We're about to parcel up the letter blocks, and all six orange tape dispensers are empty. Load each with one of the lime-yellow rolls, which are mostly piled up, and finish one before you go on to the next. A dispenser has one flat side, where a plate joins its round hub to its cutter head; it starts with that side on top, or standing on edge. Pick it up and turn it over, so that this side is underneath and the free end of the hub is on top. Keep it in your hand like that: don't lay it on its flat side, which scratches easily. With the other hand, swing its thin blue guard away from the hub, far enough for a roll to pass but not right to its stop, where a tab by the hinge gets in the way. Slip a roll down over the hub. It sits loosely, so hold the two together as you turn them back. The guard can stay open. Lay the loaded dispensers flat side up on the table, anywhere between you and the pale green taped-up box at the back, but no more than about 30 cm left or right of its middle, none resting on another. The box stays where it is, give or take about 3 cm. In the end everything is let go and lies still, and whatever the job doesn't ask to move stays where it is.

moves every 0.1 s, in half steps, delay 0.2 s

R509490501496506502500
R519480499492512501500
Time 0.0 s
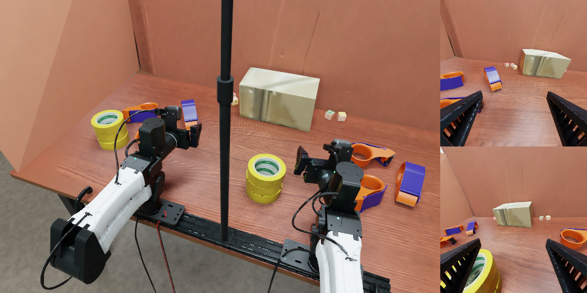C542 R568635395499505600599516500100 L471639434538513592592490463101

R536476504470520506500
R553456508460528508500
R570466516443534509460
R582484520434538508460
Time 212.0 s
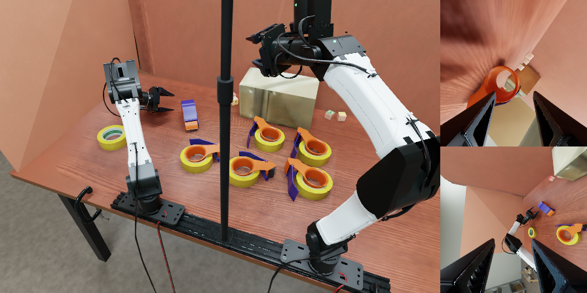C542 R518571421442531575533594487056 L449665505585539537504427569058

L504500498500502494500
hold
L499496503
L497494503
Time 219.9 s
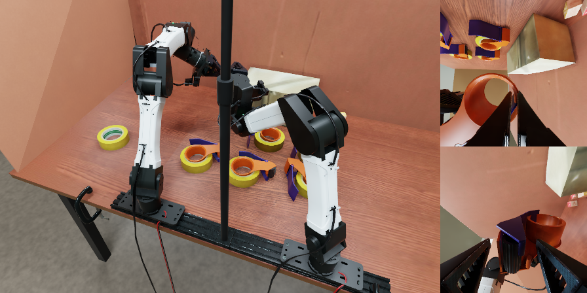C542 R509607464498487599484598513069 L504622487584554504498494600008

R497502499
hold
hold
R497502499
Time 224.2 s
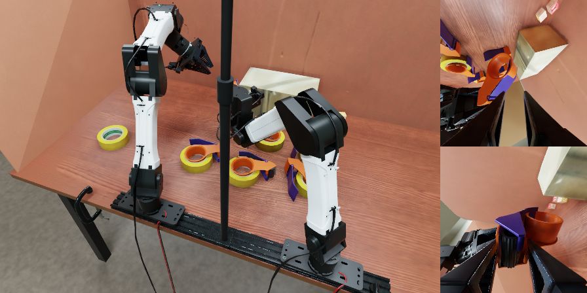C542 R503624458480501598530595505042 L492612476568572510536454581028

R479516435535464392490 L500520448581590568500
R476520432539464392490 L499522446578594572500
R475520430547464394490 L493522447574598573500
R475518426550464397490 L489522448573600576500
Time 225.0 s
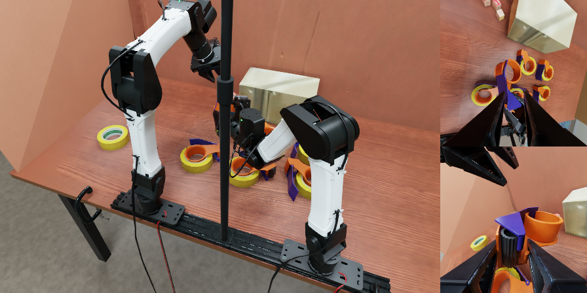C542 R497635439448504585584522550042 L499612453535590527592473471028

R492490464522490475490 L490524491524540536500
R496486476514494486490 L491518499514522522500
R501486482510498492490 L490516506509510516500
R502486484507498495490 L492516506505506511500
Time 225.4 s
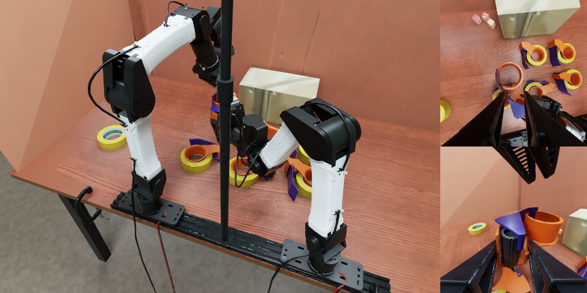C542 R495636435442503582582501558042 L499613449527591533583495445028

R503490486 L492516506502504510500
R503490486 L493516505501502508500
R502492488 L493514505501502508500
R501496491 L492514506501502508500
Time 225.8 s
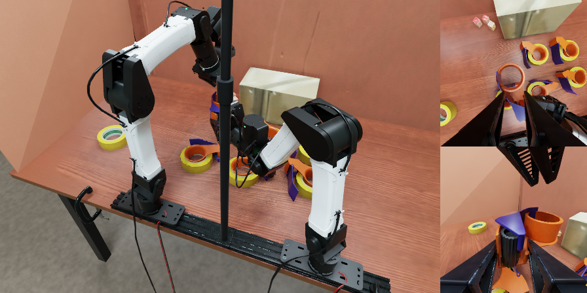C542 R496635434442503581581499558042 L499613449526591533583497444028

R500500496 L493514505500502506500
L497510503
L499506503
L499504503
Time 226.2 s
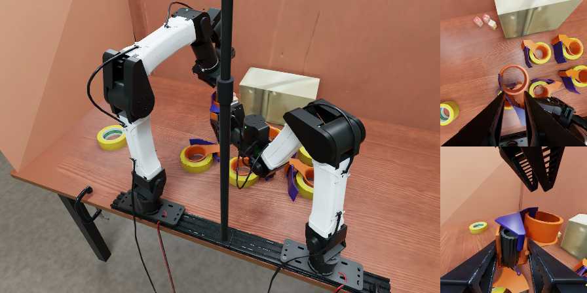C542 R496634433442503581581498558042 L498615449524591533582500443028

L501504502
L501504502
L501504502
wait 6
L508512510497498503481
L513520516493498505481
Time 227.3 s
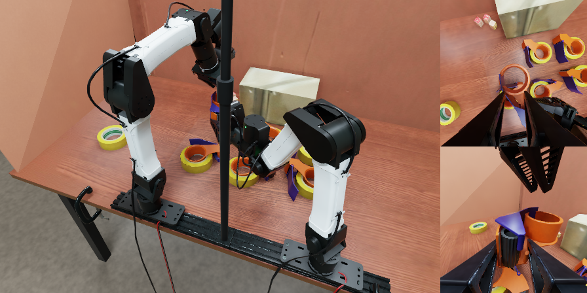C542 R496634433442503581581498558042 L498615450524591534582500443028

L514544518487498510491
L513556516486500512500
L505536513492500506500
L497514508497500497500
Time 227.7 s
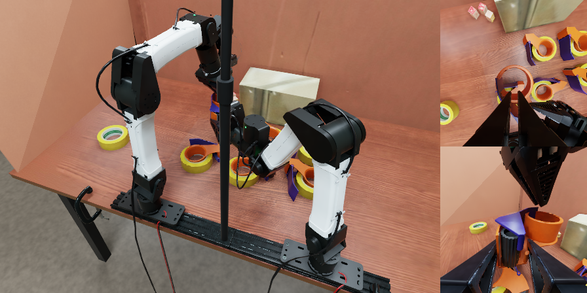C542 R496634433442503581581498558042 L499624452518595526582500443009

L487500505
L479498502500502496500
L468492502
L459488500503504497500
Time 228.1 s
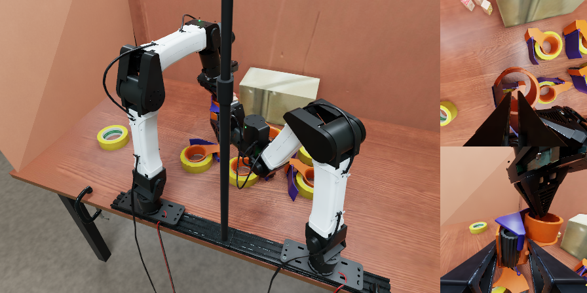C542 R496634433442503581581498558042 L498628454517596523582500443009

L453482496505502496500
R503498503 L448482494505502496500
R507498506 L444486491
R513498510501508502490 L443490487504498500500
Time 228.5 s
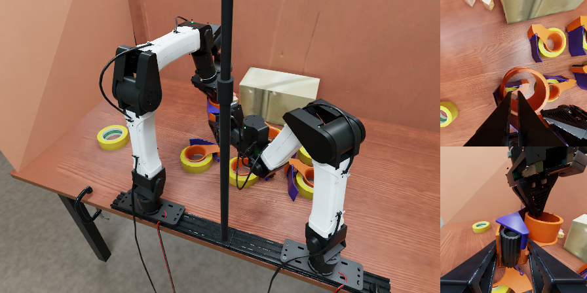C542 R493634431438503579579498562042 L493628454519595523582497442009

R516496513501510502490 L445486488507496501500
R520498517501512502490 L445480493509494505500
R523496519501514502490 L451480503506492508500
R516498513500510500490 L463484509504490509500
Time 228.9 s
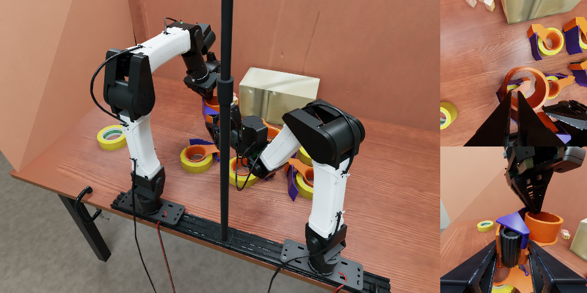C542 R493634431438503578578498562042 L488626452523594525581495442009

R491502495 L485466511503494503500
R479502487498488501490 L494444518506494498500
R479502487500488500490 L475448543510484494500
R482502488500488500490 L454466561514474492500
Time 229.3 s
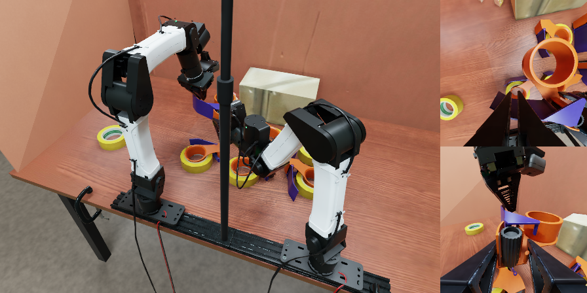C542 R498634434445502584584498555042 L484623454519595525583498445009

R485502491498490501490 L408482575521462493540
R488502492500492500490 L378484586528454495540
R491502495 L356506565522452500521
R495502498 L353522542514454503500
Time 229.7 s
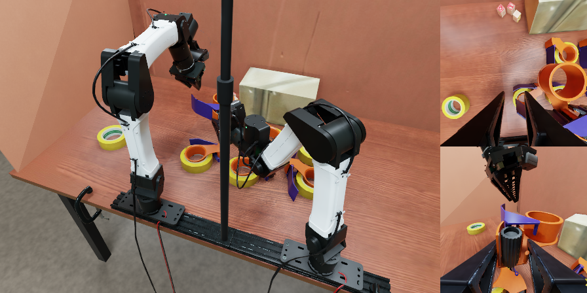C542 R496634433443502582582498557042 L468622468515590540593501464048

R497502499 L350534520508456503500
L345538509506454504500
L344546490502454504500
L345550478502456504500
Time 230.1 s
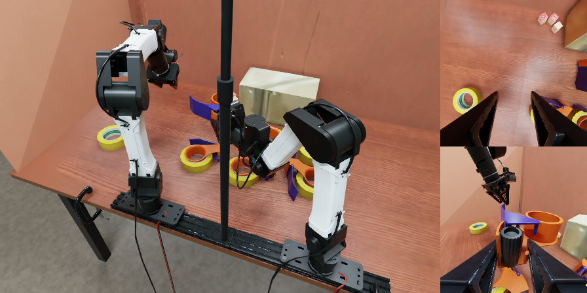C542 R496634433442502581581498558042 L445630474503589545599503487050

L350556463499456503500
L355560454496456502500
L364566444496456500500
L368572438495456498500
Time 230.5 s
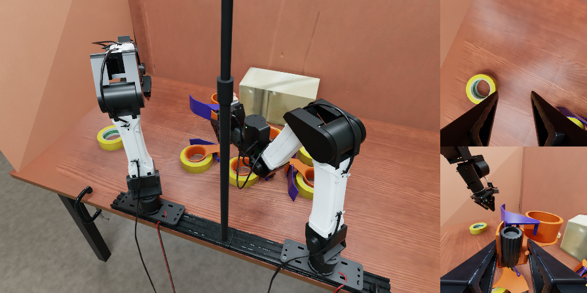C542 R496634433442502581581498558042 L416643468489590543598504517050

L374584432493454494500
L377588428494454492500
L396584439497460493500
L412576450500466494500
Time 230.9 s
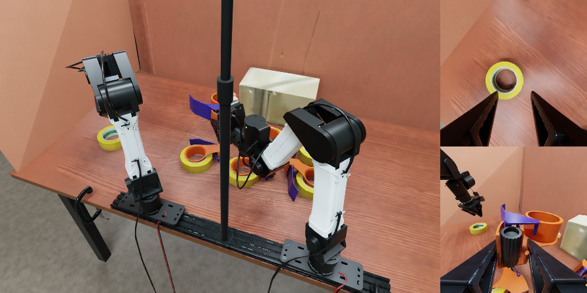C542 R496634433442502581581498558042 L396655459480590538592504539050

L448554474500478494500
L470538486500486494500
L490516498501494497500
L496506500
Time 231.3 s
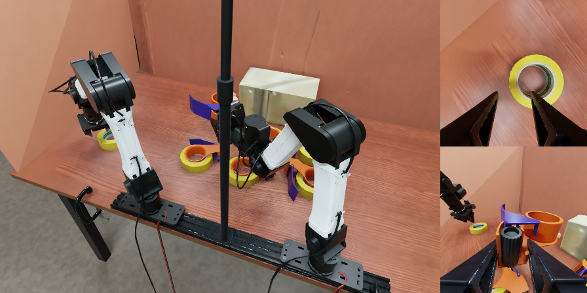C542 R496634433442501581581498558042 L384666453476591534585503552050

hold
hold
hold
hold
hold
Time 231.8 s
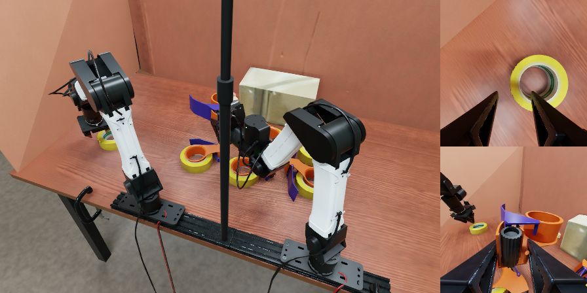C542 R496634433442502581581498558042 L384666453476591534585503552050

hold
hold
hold
hold
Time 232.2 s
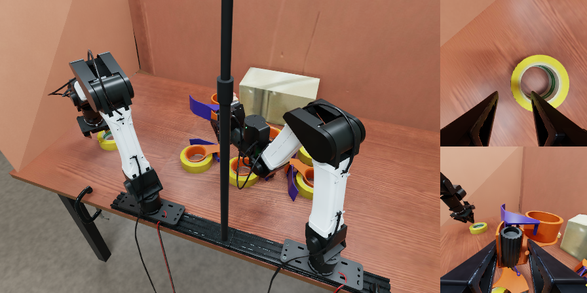C542 R496634433442502581581498558042 L383666453476591534585502553050

R489500494498490501490 L499500513504502498500
R480498489497482503490 L498500527
R478500488494464502490 L494520533
R479500491494452502490 L488530540
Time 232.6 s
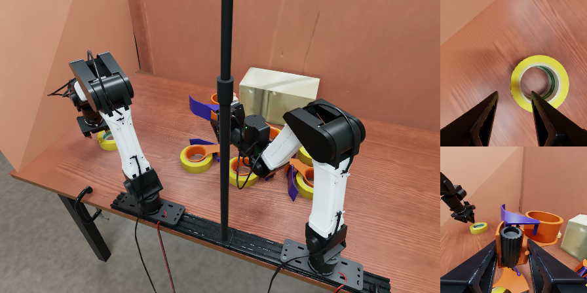C542 R495634432440502580580498560042 L384668453478591534585501553050

R488500492496440500490 L488530538503502501500
R494492490502434499490 L491526536
R503492477507428497490 L492510527503504503460
R511496465511426495490 L493498520503504503460
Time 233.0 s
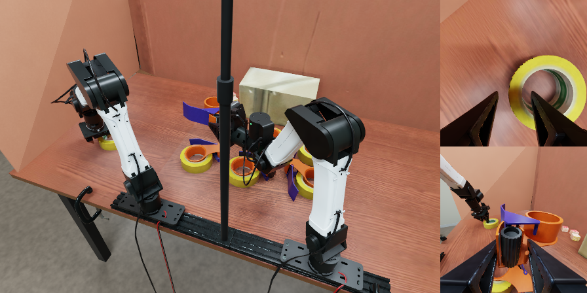C542 R494636432423505564564502577042 L382677455479592532584500554050

R539504473513440495490 L495492513503502503471
R563508484516454496490 L493496505501500502479
R569506499514474498490 L496496506501500502479
R563502510514486498490 L496496506501502502479
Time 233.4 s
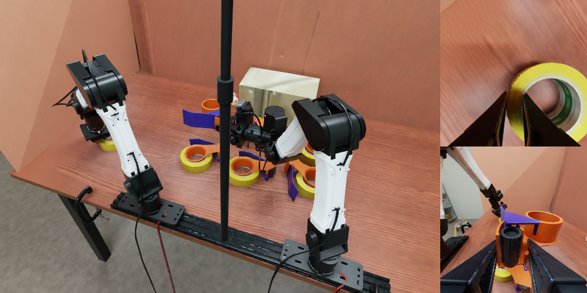C542 R501639430409505541541500591042 L382678456479592533584499554022

R537494506511492500490 L497494508
R519492505508494499490 L495492509
R508490503508494499490 L497460523505506507490
R507490506506496500490 L498426536508510510490
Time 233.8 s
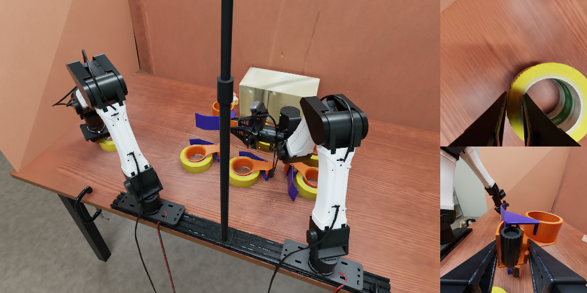C542 R509640431407503537537497593042 L382678456479592533584499554022

R508490508506498500490 L522400547509518507490
R508490510 L540376564512524508490
R508490510 L578354587518536506490
R508492508 L605344599521544504490
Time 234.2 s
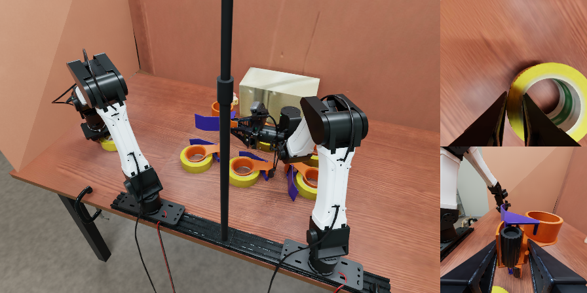C542 R509640431407503536536496593042 L386674456484594529586499551022

R503496503 L622356590521546498490
L628372577517544493490
L629366565518544492490
L635350563526546494490
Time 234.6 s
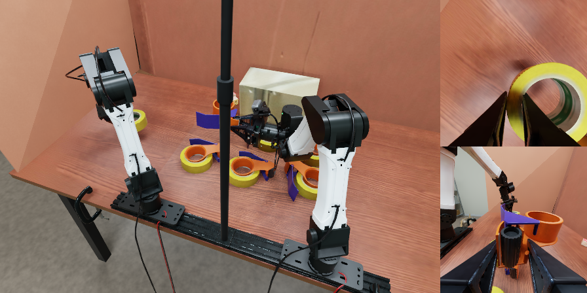C542 R509639432407502536536494593042 L408658468498595531596493529022

L643336557531548491490
L650328548533548491490
L657334532530548488490
L661342517527548487490
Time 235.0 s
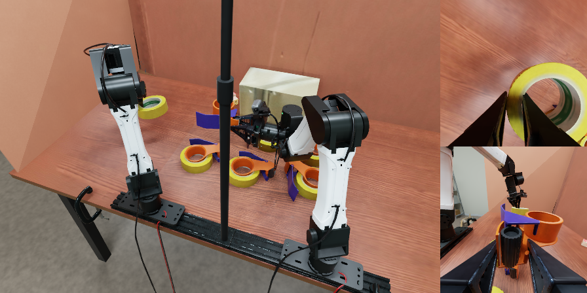C542 R509639432407502536536493593042 L430642474511594534599486506022

L665356500522550484490
L668364488519550483490
L672384476512552482490
L674404466506552482490
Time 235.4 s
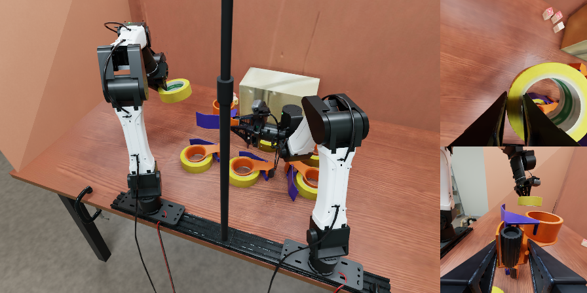C542 R509639432407502536536494593042 L453628474524592531597480484022

L664450457494548485490
L654492448485546489490
L615514454486534493490
L587514464493524494490
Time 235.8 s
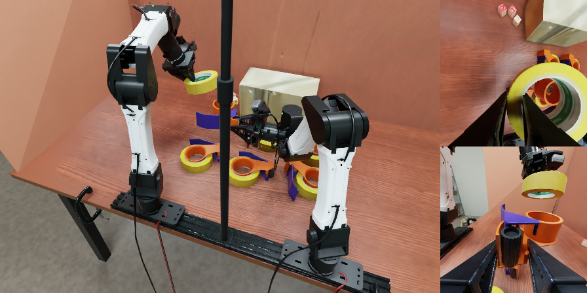C542 R509639432407502536536494593042 L479621467536592518588473461022

L549496477501514493490
L528492484504506494490
L519484488504504494490
L517480489504504494490
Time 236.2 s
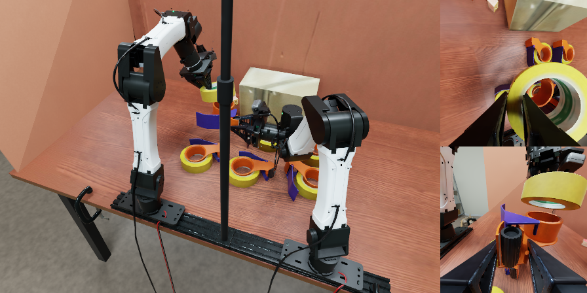C542 R509639432407502536536494593042 L488625464537592511584471454022

L516476487504504494490
L514476488504504494490
L514476488506504493490
L512478488506504493490
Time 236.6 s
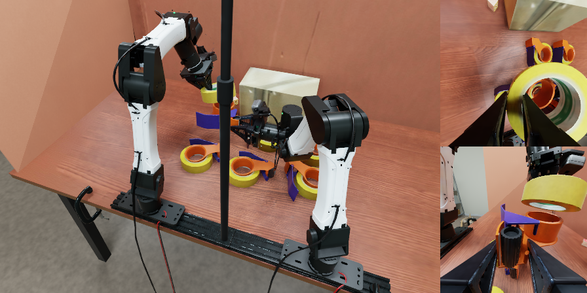C542 R509639432407502536536494593042 L489625464538592510584471454022

L509478490505504496490
L504482494505502496490
L504488498
L500494500
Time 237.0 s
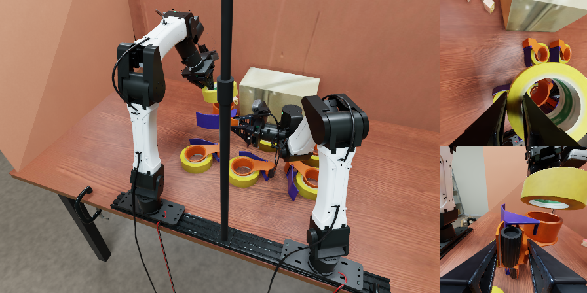C542 R509639432407502536536494593042 L490623462540591511582470452022

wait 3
L499500498
L498500496
L498514494
L500530494
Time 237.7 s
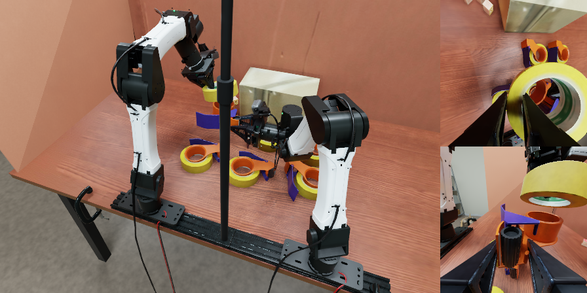C542 R509639432407502536536494593042 L490622462540591512582470452022

L500540494
L500542494
L497532497
L495524498498498505490
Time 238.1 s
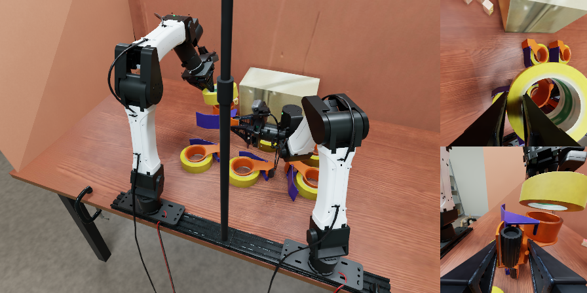C542 R509639432407502536536494593042 L490628462540591513582470452022

L498516494
L500514489498496505490
L499516487499496509490
L496518491504496514490
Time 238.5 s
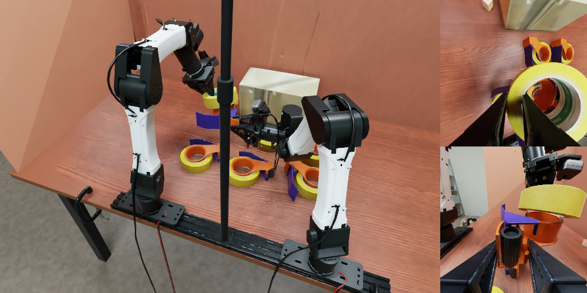C542 R509639432407502536536494593042 L491629461540591512582470452022

L490518496510494520490
L484518498515492526490
L488512496520494526490
L490508498522496526490
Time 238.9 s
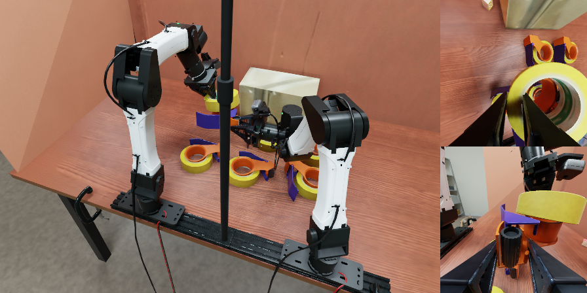C542 R509639432407503536536494593042 L492630459535592519584479450022

L498510496516498517490
L507512495507500512490
L505514496501500508490
L503514497
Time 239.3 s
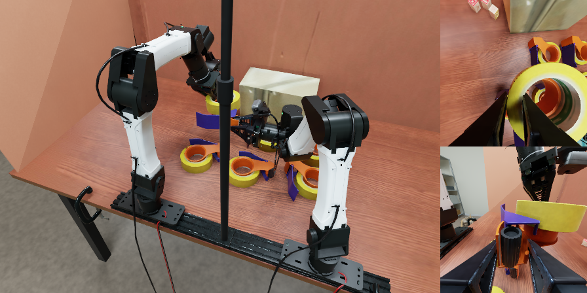C542 R510639432407503536536494593042 L493630459529592527585489448022

L500514496
L500514496
L501514497
L501512497
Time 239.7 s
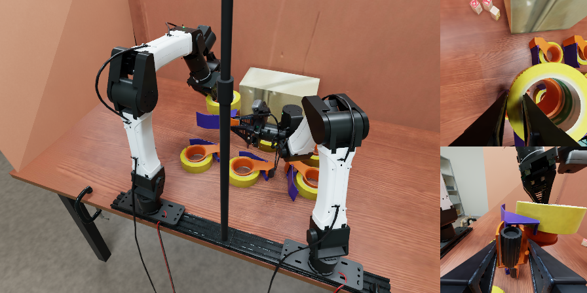C542 R510639432407503536536494593042 L493630459527592528585490448022

L501510497
L501510497
L501506497
L502506499
